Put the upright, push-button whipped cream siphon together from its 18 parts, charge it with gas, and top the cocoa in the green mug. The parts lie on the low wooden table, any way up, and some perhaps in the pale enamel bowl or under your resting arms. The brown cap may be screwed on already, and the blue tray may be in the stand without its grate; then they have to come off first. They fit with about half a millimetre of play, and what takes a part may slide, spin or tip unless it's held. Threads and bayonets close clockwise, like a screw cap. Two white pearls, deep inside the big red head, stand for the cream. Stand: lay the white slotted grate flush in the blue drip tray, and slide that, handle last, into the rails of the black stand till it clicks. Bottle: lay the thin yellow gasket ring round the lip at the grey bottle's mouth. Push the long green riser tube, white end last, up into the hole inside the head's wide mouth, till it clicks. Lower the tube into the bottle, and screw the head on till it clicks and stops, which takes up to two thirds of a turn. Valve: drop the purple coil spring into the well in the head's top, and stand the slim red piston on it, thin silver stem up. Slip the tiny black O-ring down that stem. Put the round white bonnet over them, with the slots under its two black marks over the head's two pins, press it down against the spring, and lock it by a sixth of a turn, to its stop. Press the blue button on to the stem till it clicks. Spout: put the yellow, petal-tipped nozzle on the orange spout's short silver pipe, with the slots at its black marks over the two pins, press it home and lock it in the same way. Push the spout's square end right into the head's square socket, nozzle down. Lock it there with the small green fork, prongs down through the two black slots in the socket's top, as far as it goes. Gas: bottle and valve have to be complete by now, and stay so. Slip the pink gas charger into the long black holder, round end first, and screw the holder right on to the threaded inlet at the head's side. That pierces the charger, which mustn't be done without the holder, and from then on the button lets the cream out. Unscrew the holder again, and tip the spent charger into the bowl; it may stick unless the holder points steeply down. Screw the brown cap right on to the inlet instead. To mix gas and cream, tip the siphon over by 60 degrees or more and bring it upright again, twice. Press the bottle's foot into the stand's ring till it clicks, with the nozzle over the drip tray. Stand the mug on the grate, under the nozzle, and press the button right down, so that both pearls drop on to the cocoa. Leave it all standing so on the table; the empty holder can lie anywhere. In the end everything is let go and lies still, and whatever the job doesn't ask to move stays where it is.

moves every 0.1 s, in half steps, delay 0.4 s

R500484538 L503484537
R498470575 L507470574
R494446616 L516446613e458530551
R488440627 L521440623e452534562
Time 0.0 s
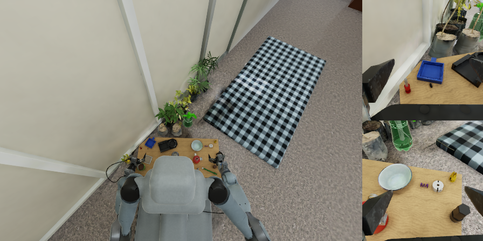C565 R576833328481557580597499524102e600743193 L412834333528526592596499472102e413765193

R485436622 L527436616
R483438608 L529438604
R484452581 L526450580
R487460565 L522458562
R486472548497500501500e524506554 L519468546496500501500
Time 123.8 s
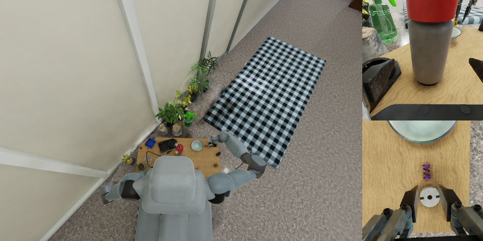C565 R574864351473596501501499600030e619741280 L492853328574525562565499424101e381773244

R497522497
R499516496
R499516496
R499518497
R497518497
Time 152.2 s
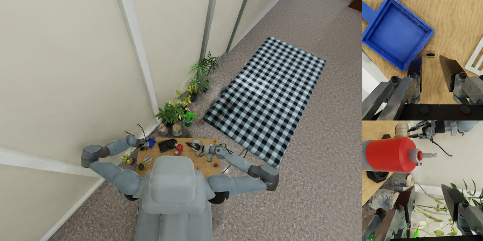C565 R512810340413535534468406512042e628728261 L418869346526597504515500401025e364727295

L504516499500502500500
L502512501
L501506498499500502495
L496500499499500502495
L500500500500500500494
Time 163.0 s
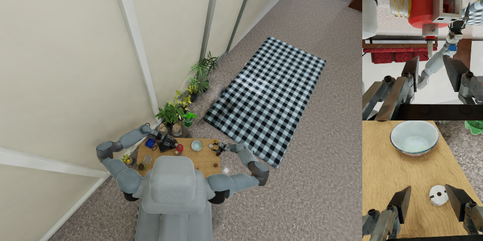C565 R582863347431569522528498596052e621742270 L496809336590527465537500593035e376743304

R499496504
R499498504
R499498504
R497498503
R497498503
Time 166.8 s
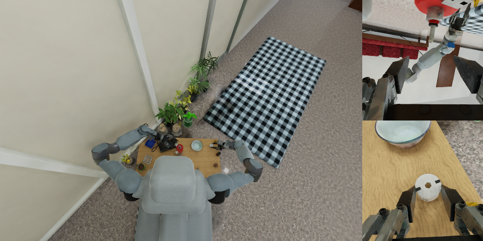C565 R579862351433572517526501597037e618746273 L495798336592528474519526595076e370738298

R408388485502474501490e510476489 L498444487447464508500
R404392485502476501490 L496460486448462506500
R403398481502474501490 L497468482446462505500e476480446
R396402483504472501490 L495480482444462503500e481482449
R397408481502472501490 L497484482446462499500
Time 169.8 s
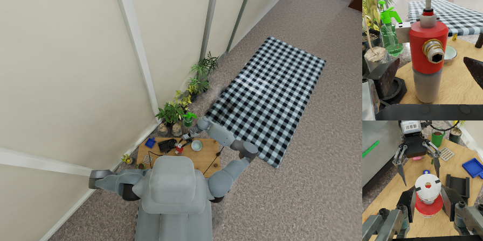C565 R498804333440570461445499583036e608736301 L492828326570526566568501427089e367756265

L498504499
L498504499
L497504501
L497504501
L497504501
L497504501
L497504501
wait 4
L517506518
L533512534500498500500
L530504531
L524506525
L522510522
L525506525501498498500
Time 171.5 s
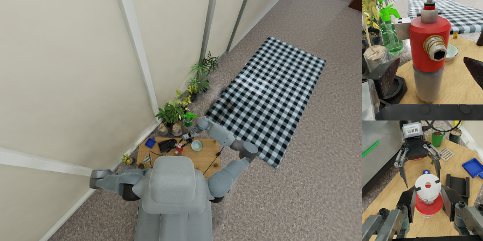C565 R498804333440570461445499583036e608736301 L494831329570527566569501427089e368758266

L515506518
L513506513
L513506513
L515502513
L511502512
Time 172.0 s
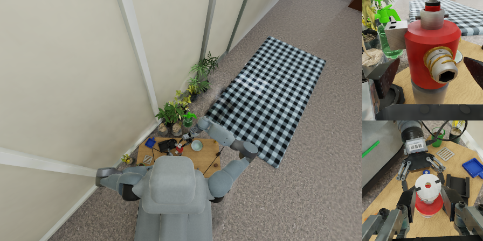C565 R498804333440570461445499583036e608736301 L500832335569526567569501428089e373763269

L509504511e508512494
L511504510e510512495
L510504508
L506502502500500500460
L502500501500500500460
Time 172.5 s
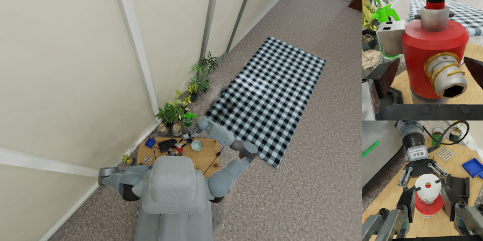C565 R498804333440570461445499583036e608736301 L502833338569526567569501428089e375766270

L500500500500500500460
L500500500500500500460
L500500500500500500460
L500500500500500500460
hold
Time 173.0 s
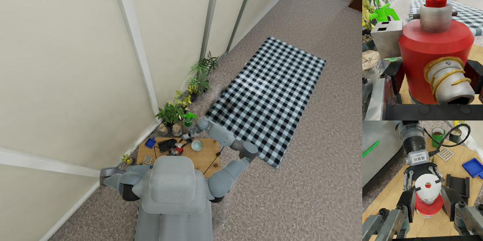C565 R498804333440570461445499583036e608736301 L503834339569526567569501428068e376767269

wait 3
R500508500
R499516502
R497520501
R496512499e497488510
R498512499503498499490e499484510
R499514502
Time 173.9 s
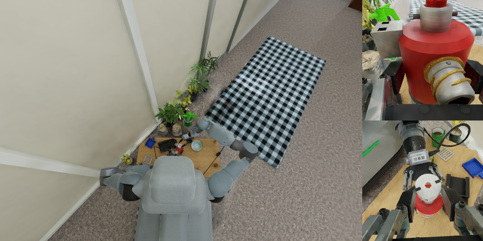C565 R498805333440570461445499583036e608736302 L503834339569526567569501428068e376767269

R499516502
R497514501
R498510499
R498504499e498492506
Re500492506
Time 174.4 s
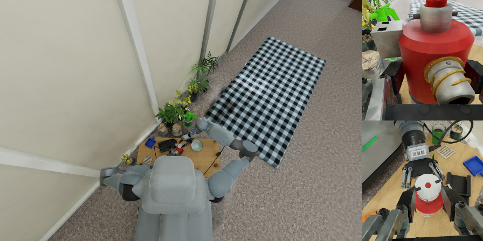C565 R498808334441571462444498583036e608735303 L503834339569526567569501428068e376767269

hold
hold
hold
R497502501
R497504501
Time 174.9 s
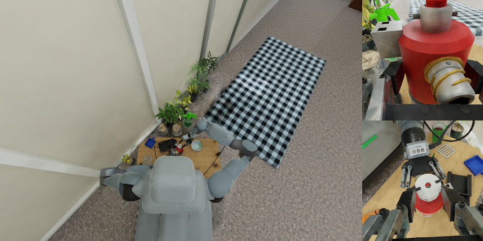C565 R498810333441571461444498583036e608734303 L503834339569526567569501428068e376767269

R498508499
R498512499
R499514497
R499514497e498492508
R498518499e497492510
R500520500
R500520500
R500518500
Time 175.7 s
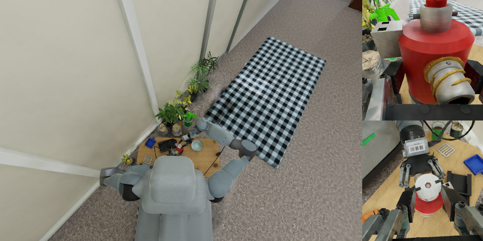C565 R498812334440571462444498583036e607735304 L503834339569526567569501428068e376767269

R501518498
R501516498
R500518500
R498516499
R498518499
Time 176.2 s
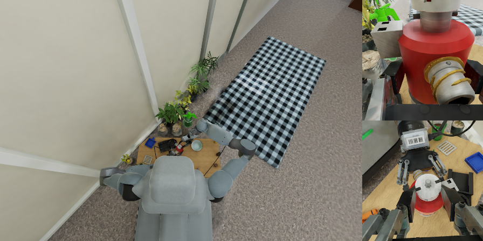C565 R498816334440571462444498583036e606735305 L503834339569526567569501428068e376767269

R500520500
R500514500
R500508500
R500508500
R500508500
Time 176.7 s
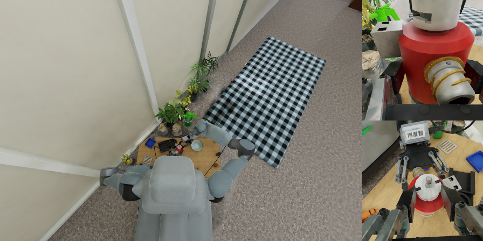C565 R498819334440570461444498583036e607736304 L503834339569526567569501428068e376767269

R500508500
R500508500
R500508500
R500508500
R500508500
R500508500
R500508500
R500508500
R500508500
R500508500501522498490
R500508500501544498490
R498508499500554500490
R498508499502552501490
R500508500502552501490
R500508500502552501490
R501508498501552498490
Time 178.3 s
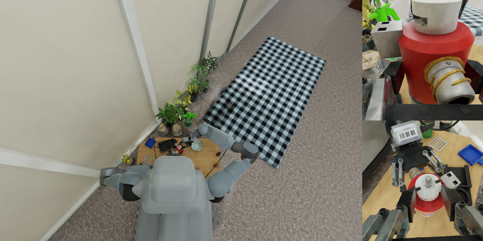C565 R498819334433570477466499594036e612735296 L503834339569526567569501428068e376767269

R501508498501552498490e522516433
R501508498503552499490e516520438
R501508496500552500490 L503498497
R503508497500552500490 L503498497
R504508495500552500490 L503500497
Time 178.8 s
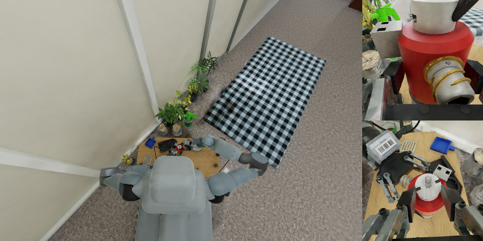C565 R497819335429570510512498599036e621736280 L503834339569526567570501428068e376767270

R504508495499552497490 L504500495
R504508495498552499490 L504498495
R504508495500550500490 L503498497
R504508495500552500490 L503498497
R503506497498530499490
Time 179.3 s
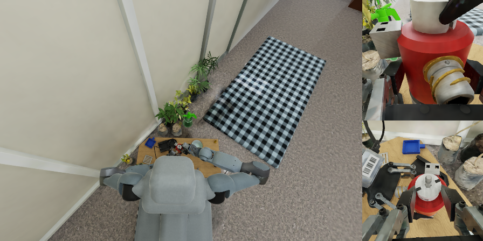C565 R497819335441569542557498582037e621742269 L503834339569527567569501428068e376767270

R501506496498508499490e493510502
R503506499
R503506497
R503506497
R503506497
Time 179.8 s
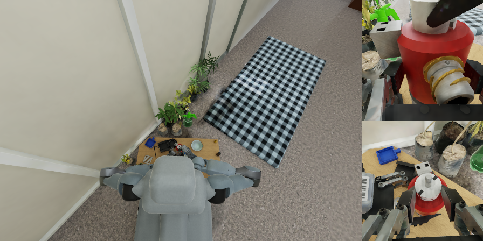C565 R498819335457569559579498561036e616754266 L503834339569527567569502428068e376767270

R503506497
R503506497
R503506497
R503506499
R503506499
R503506497
R503506497
R503506499498500499516
R503506499498500499516
R503504499498500499514
R501498498500500500505
L496500505
L496500505
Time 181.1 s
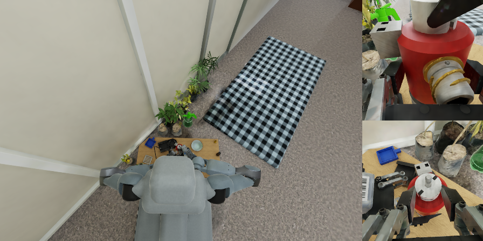C565 R498820335457569558580498561047e616753267 L504834338569527567569501428068e376767270

L496500505
L496500505
L497500503
L497500503
L497500503
L497500503
L497500503
L497500503
L497500503
L497500503
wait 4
R510484489
R516472478
R514470475
R508482484
R506486487
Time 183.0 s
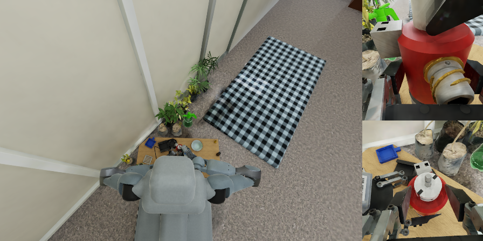C565 R499819334458569558580498561051e617752266 L504834338569527567569500428068e376767269

R507484485e511478504
R507484485e511476506
R506488487
R506490489
R504492489
